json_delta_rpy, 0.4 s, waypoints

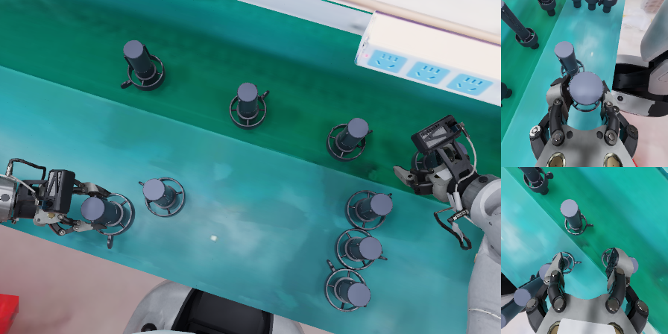R 492 -244 202, 45 48 -75, 73 -68 0, 81. L 223 289 175, 21 -82 -54, -97 -25 0, 49. Camera 231 -3 942, 20 6 -98, 30 -95 0

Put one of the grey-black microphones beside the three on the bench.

{"right": {"position": {"x": 28.9, "y": 62.6, "z": -15.7}, "rotation": {"roll": -7.6, "pitch": 6.9, "yaw": 21.8}, "grip": 0.66}, "left": {"position": {"x": -35.4, "y": -141.8, "z": 13.1}, "rotation": {"roll": -0.2, "pitch": -0.6, "yaw": -10.8}, "grip": 0.21}}
